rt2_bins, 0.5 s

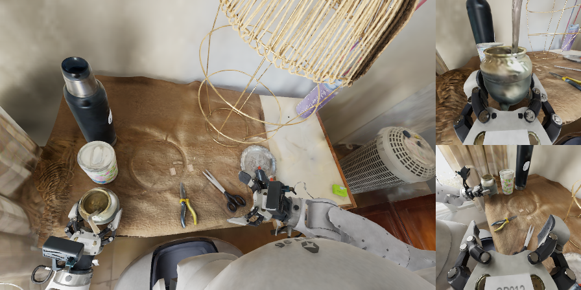R 262 -18 167, 40 89 -21, 91 -41 0, 125. L 283 300 79, 92 -33 23, -34 -94 1, 91. Camera 149 197 701, 41 -32 -85, -14 -95 29

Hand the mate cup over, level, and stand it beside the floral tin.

0 128 128 128 128 128 128 1 128 132 116 128 128 128 155
